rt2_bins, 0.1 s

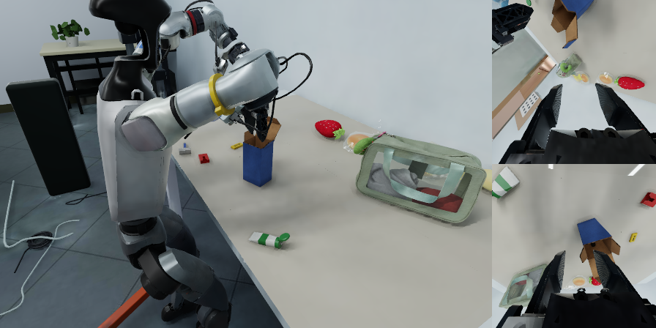R 261 -52 182, 16 9 -98, -9 99 8, 43. L 355 138 276, 34 -68 -65, 42 73 -54, 50. Camera -60 -638 483, 38 77 -50, 90 -45 0

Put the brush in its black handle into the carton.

0 125 118 122 126 131 113 119 128 128 128 128 128 128 101
